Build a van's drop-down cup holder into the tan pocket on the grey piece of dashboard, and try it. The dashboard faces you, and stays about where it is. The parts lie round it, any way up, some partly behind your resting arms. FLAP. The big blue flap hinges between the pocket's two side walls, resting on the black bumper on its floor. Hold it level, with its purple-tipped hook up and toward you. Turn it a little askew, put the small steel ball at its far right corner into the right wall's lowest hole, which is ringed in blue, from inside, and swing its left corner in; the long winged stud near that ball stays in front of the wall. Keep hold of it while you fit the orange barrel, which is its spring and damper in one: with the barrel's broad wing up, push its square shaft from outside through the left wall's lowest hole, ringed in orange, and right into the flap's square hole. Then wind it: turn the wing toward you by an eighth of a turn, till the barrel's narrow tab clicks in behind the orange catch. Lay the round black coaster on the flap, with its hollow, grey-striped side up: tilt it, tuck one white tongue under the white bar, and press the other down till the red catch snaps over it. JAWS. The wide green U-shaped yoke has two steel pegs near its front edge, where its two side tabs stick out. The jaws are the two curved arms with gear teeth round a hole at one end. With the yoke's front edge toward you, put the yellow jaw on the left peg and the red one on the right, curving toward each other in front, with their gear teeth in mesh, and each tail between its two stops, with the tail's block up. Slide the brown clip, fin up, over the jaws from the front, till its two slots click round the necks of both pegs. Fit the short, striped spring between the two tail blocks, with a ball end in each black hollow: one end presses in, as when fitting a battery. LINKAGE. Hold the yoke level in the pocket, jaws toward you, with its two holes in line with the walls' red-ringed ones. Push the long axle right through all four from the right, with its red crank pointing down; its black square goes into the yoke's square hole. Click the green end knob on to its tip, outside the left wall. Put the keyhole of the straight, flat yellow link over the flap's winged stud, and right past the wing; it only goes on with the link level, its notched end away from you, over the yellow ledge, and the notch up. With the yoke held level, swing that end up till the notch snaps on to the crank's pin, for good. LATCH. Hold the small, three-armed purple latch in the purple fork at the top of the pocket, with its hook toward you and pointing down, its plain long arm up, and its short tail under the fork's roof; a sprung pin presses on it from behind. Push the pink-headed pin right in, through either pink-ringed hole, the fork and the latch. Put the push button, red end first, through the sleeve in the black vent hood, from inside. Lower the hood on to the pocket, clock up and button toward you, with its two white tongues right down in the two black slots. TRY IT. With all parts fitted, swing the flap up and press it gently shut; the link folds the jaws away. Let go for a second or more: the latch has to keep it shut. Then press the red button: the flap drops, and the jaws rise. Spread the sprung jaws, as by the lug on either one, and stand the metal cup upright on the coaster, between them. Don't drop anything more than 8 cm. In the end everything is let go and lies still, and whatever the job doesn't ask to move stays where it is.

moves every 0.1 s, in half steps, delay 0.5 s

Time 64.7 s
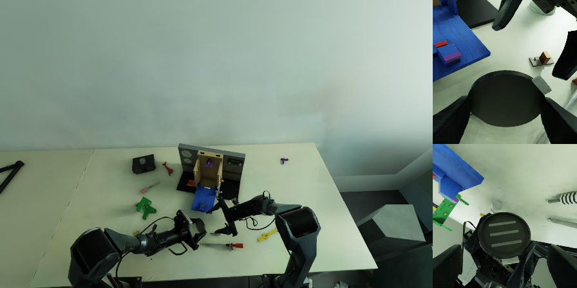C549 R496713323416552487541546421082 L483719320572554544561480424071

L509492489490502479490
L505496487492502485490
L505498487495502490490
L503500488497502494490
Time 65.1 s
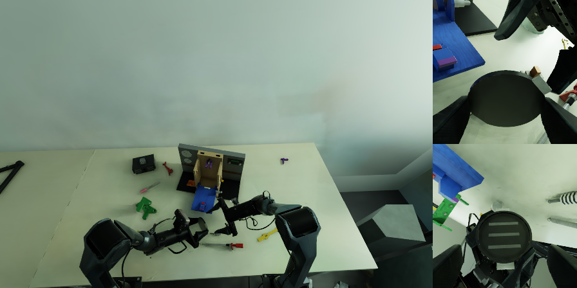C549 R496713323416552487541546421082 L486718321580543542557466426071

L503500490
L503500488
L503500488
L501502490
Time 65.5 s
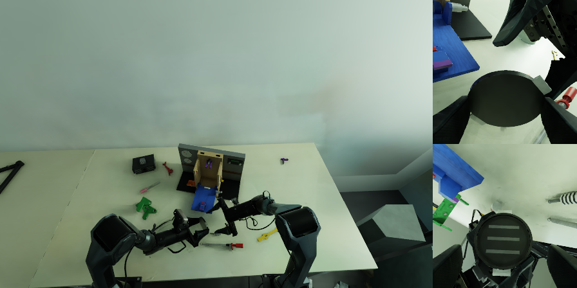C549 R496713323416552487541546421082 L487717321583538541555459427071

L501502494
hold
hold
hold
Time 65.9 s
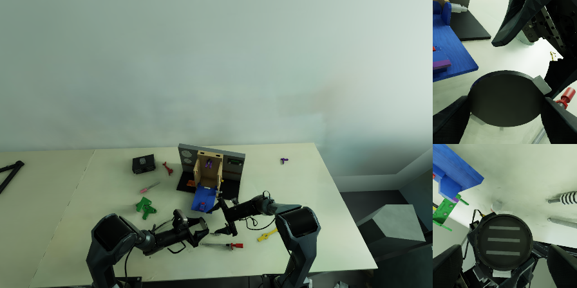C549 R496713323416552487541546421082 L486717320583537541554459427071

R483506496498496500500
R471512493
R469514493498496502500
R470512501
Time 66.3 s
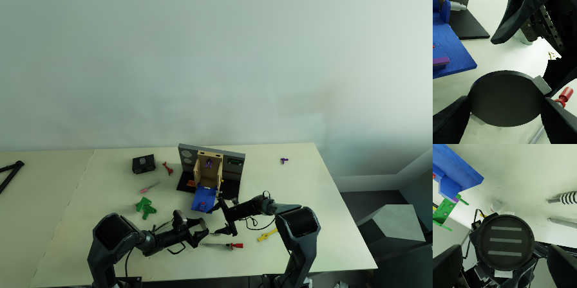C549 R496713323416552487541546421082 L487717320584537541554458427071

R474510505
R477508506
R479506506
R483504508502498500500
R485504508
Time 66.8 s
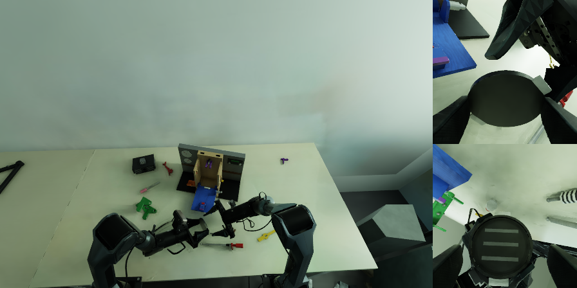C549 R492716320416552484542544421082 L487717320584537540554458427071

R483504508
R483506506
R487502507
R491500509
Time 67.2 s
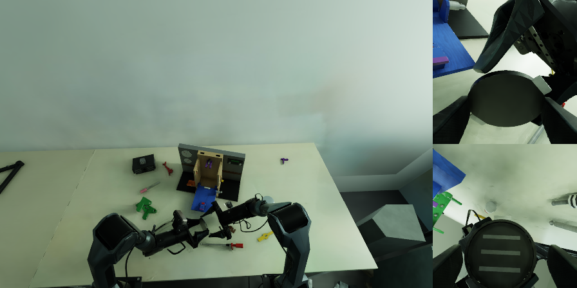C549 R489718320416551484542544421082 L487717320584537540554458427071

R495498509
R495498509
R495498509
R495498509
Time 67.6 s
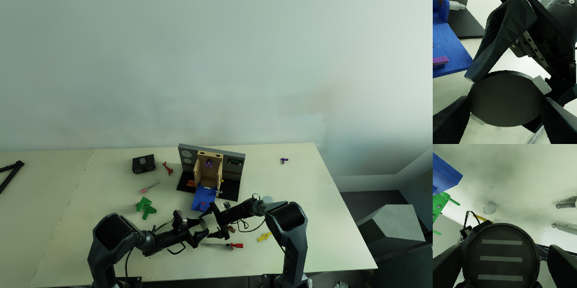C549 R487719320416552483543544421082 L487717320584537540554458427071

R497498506504500502460
R498498502502500502460
R498498500502500500460
R498498500502500500460
R500498500502500500460
